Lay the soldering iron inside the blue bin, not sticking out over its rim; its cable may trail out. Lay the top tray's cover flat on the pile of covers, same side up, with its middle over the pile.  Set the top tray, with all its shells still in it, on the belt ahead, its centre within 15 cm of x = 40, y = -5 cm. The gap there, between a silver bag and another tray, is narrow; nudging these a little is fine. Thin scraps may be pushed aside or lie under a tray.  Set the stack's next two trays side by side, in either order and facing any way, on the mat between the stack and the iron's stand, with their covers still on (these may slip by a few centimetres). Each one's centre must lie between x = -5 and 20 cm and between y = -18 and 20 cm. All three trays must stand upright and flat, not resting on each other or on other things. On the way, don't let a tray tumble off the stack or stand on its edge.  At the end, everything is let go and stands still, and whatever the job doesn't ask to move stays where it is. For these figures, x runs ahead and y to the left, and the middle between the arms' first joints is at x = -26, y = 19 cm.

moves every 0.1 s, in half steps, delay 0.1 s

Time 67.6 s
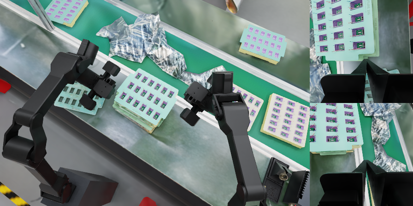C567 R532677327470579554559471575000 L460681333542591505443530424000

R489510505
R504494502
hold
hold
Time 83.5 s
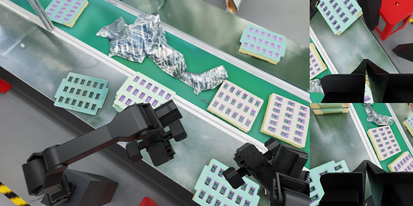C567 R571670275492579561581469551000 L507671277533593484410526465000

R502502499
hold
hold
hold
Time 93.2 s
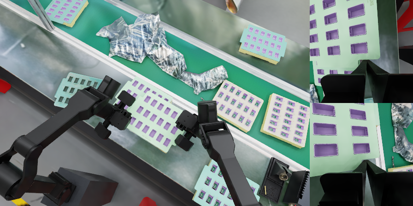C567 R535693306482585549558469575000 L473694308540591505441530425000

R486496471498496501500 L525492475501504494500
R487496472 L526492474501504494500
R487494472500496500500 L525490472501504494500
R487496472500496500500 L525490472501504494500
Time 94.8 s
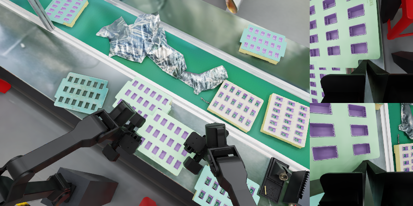C567 R544693285494589545560467573000 L482694289541591504440530426000

R491496475499496503500 L525488472501502494500
R491498475 L526488474502502492500
R491498475500496504500 L525490472500504493500
R491498475500494504500 L525488472500504493500
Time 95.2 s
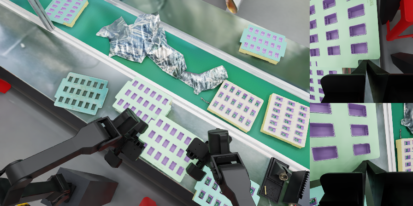C567 R546693280496590544560467573000 L484694283541591504440530426000

R491498475500494504500 L526488474500502493500
R492498476500494504500 L526490474500502493500
R487510487501494506500 L523500483500502493500
R483520496501494506500 L518510491500502493500
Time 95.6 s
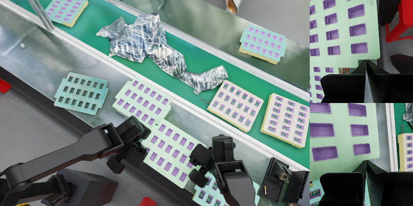C567 R548693275497590544560467573000 L487694279541591503440530426000

R481524500501494506500 L515516498501502494500
R481524500501494506500 L515516498503502493500
R481524500501494506500 L516516499503502493500
R482526497501494506500 L518514498500504493500
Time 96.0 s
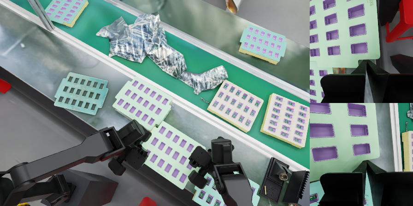C567 R549699274497590544560467573000 L487700278541591504440530426000

R480524498501494506500 L517514497500502493500
R481526500500492504500 L518516496500502493500
R481524500500492504500 L518516496500502493500
R481524500501494506500 L518514498502504492500
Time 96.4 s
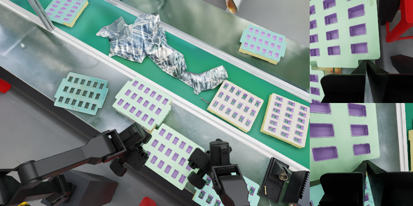C567 R549705274496590544560467573000 L487706277541591504440530426000

R481526500501494506500 L521514499502504492500
R481520500501494506500 L521506499502502492500
R479510501501494506500 L518500498500502493500
R479506504501494506500 L516498499500502493500
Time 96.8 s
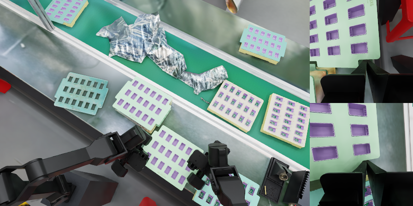C567 R549710273497590544560467573000 L488711277541591504440530426000

R486506500500496504500 L509500499501502497500
R494504499499498503500 L502502499500500500500
R501500497499498503500 L496502500500500500500
R508500495498500501500 L488504503498500501500
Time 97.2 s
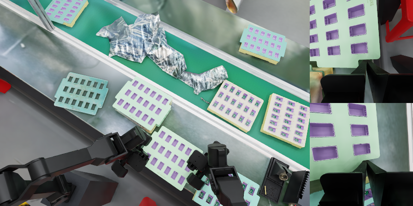C567 R549711273495590543560468573000 L487712277541591503440530426000

R507500496 L488504503
R505478492 L490478499
R504454488 L489456497
R504428472502500499540 L475428490501500502540
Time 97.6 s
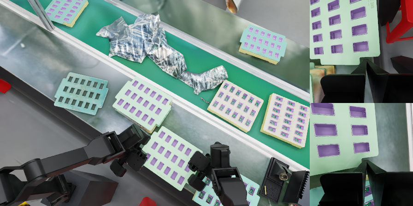C567 R549708272493590543560469574000 L486709277542590503440530426000

R502414454502500499540 L458416482501498502540
R504408446500500500540 L450408477500498500540
R503408444500500500540 L449410475500496500540
R503410444500500500538 L449408475500496500537
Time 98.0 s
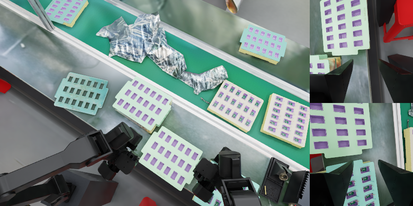C567 R550691263494590543560469574054 L478692273542591503441530425054

R503410444500500500528 L449408475500496500526
R503446467499500498506 L470446486500498500505
R501482490 L491482496
hold
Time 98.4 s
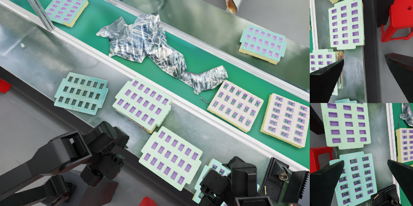C567 R551677255494590543560469574086 L471678270542591504442530424086

hold
hold
hold
hold
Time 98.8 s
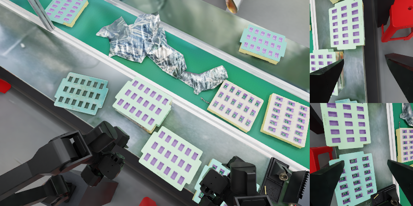C567 R551677255494590543560469574086 L471678270542591504442530424086

hold
hold
hold
hold
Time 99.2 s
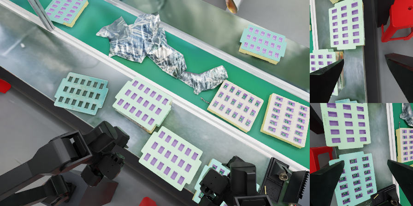C567 R551677255494590543560469574086 L471678270542591504442530424086

hold
hold
hold
hold
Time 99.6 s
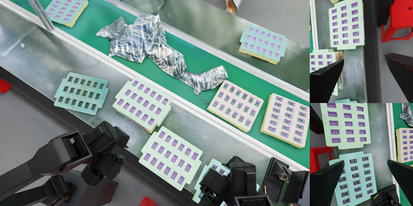C567 R551677255494590543560469574086 L471678270542591504442530424086

done
